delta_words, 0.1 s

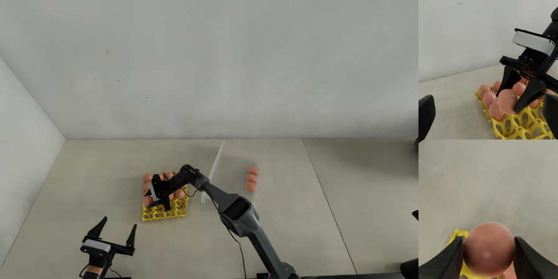R -228 857 355, -77 58 -27, -42 -14 90, 43. L -287 753 223, 18 12 98, 97 13 -19, 98. Camera 968, 2 78 63, 100 -3 0

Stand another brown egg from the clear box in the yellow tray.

R left 9 down 14 near 3 tipaway 0 close 5 L right 0 open 1
